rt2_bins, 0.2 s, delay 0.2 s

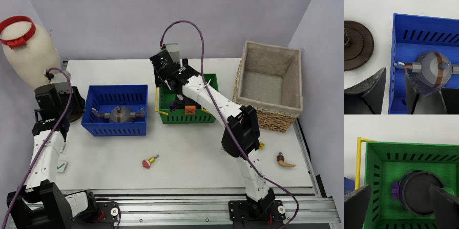R 479 -3 197, 80 -3 -60, 2 -100 8, 79. L 368 355 203, 90 -1 -44, 3 -99 10, 25. Camera -162 3 941, 53 0 -85, -1 -100 0

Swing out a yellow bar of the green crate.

0 134 106 127 108 129 128 14 128 128 128 128 128 128 185
